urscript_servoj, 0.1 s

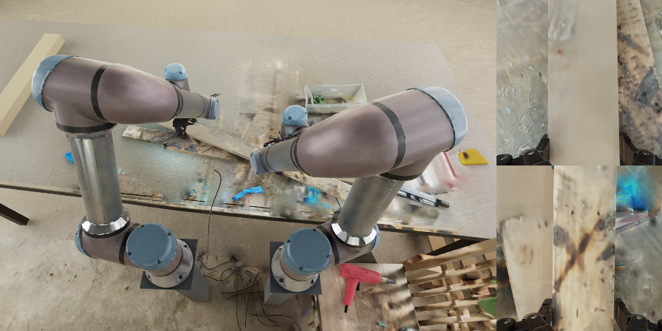R joints -67 -99 -139 -33 90 -42, 393 -186 36, -1 0 -100, -91 42 0, 73. L joints 79 -62 109 -137 -91 -76, 578 224 32, -1 0 -100, -91 41 1, 78. Camera -189 -41 976, 53 0 -85, 3 -100 2
servoj([-1.1756, -1.7194, -2.4288, -0.5769, 1.5717, -0.7381]) # right
rq_move(42) # right
servoj([1.3783, -1.0795, 1.9086, -2.3855, -1.5801, -1.3297]) # left
rq_move(28) # left

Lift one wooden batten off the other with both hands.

servoj([-1.1754, -1.7179, -2.4285, -0.5761, 1.5700, -0.7370]) # right
rq_move(161) # right
servoj([1.3783, -1.0840, 1.9078, -2.3842, -1.5798, -1.3290]) # left
rq_move(147) # left
